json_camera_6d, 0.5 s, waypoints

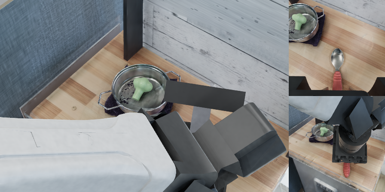R 62 129 596, 12 1 99, 98 16 -11, 41. Camera 588, 0 -58 -81
{"arm": {"position": [0.062, 0.129, 0.596], "rotation": [0.156, -0.988, -0.010, 0.981, 0.156, -0.115], "gripper": 0.041}}

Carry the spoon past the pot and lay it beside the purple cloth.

{"arm": {"position": [0.061, 0.134, 0.609], "rotation": [0.172, -0.985, 0.012, 0.979, 0.170, -0.111], "gripper": 0.036}}
